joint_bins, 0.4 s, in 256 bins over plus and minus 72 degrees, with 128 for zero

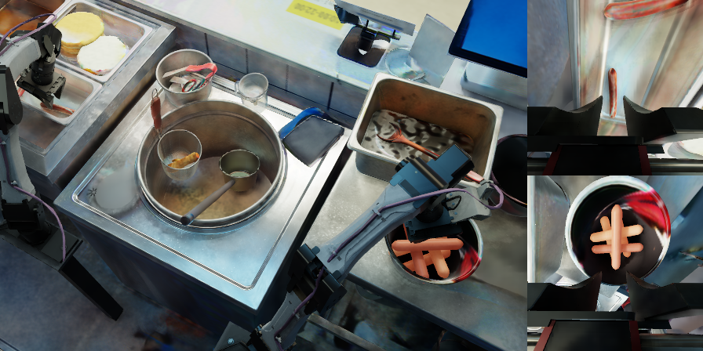R joints -25 112 131 -87 13 32, 351 -522 268, 23 -35 -91, -86 -51 -2, 49. L joints 27 120 98 -63 -25 -71, 345 563 76, -13 41 -90, 98 18 -6, 41. Camera -178 -437 1218, 45 24 -86, 47 -88 0

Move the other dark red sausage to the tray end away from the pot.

128 128 128 128 128 128 142 128 128 128 128 128 128 122
